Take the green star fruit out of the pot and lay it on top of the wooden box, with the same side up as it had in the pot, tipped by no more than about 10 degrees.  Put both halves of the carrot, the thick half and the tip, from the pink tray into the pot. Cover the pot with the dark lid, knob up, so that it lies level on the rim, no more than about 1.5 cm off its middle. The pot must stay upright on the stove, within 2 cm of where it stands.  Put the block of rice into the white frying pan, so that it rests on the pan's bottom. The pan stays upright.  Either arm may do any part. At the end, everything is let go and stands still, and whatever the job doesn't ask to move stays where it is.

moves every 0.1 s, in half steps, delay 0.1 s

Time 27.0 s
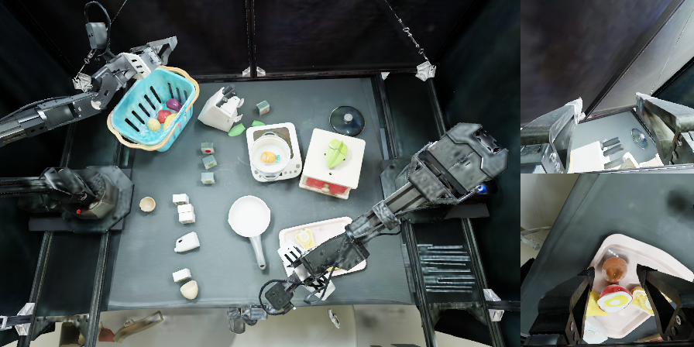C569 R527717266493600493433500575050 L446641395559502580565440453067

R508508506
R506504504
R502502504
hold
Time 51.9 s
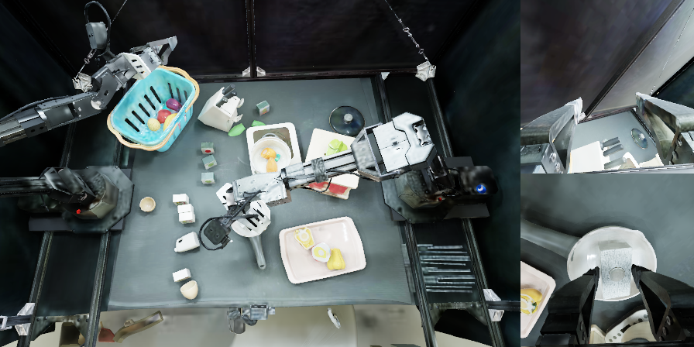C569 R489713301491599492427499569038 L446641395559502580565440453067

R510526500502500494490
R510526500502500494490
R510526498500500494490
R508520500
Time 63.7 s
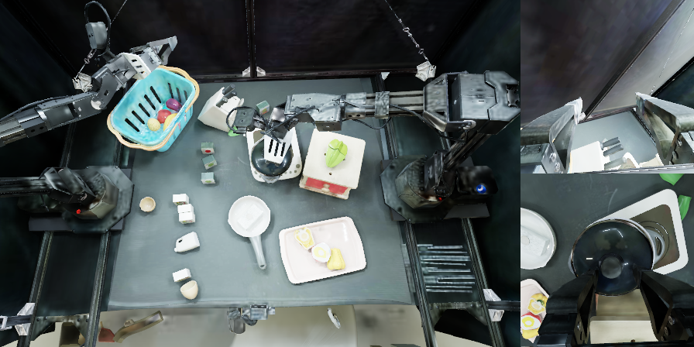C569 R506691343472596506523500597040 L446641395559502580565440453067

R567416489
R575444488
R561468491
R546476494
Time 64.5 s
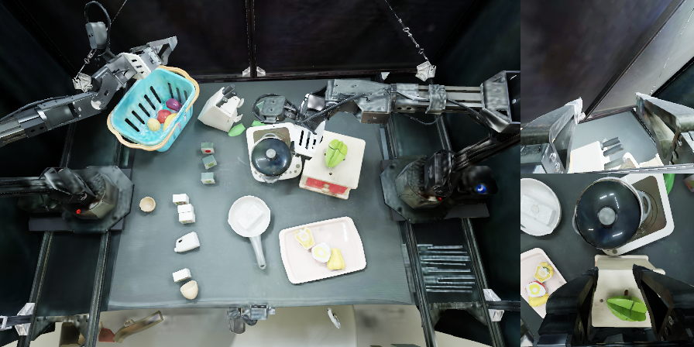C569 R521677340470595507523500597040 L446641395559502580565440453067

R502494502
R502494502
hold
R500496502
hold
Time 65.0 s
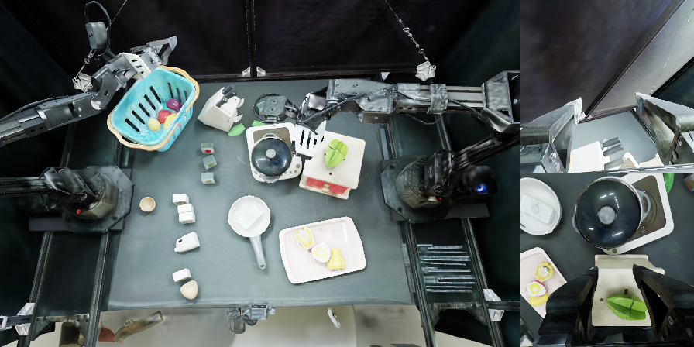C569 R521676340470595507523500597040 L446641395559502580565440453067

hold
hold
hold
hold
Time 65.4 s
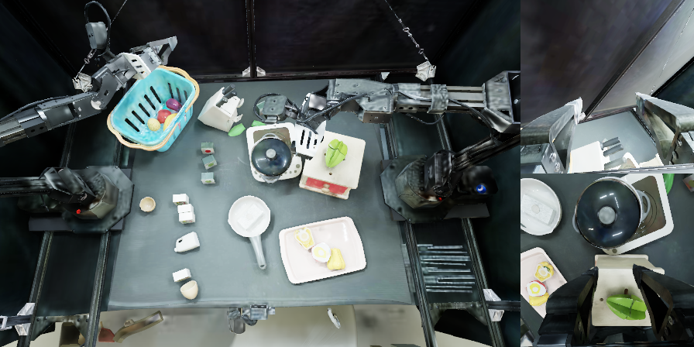C569 R521676340469595507523500597040 L446641395559502580565440453067

hold
hold
hold
hold
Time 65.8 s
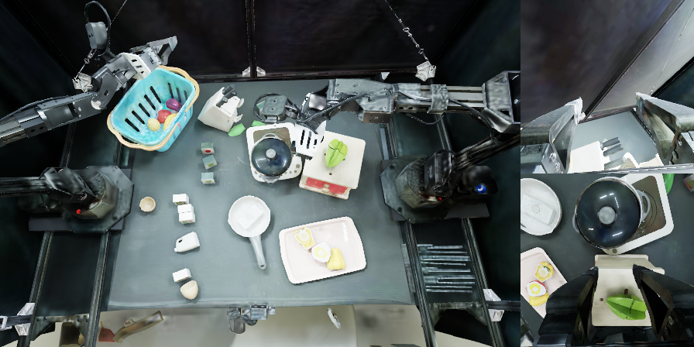C569 R521676340469595507523500597040 L446641395559502580565440453067

hold
hold
hold
hold
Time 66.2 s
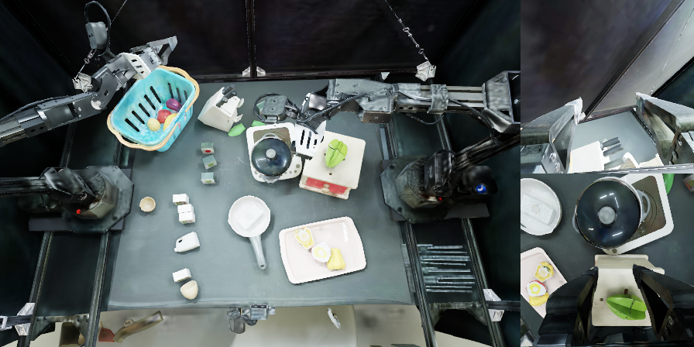C569 R521676340469595507523500597040 L446641395559502580565440453067

done
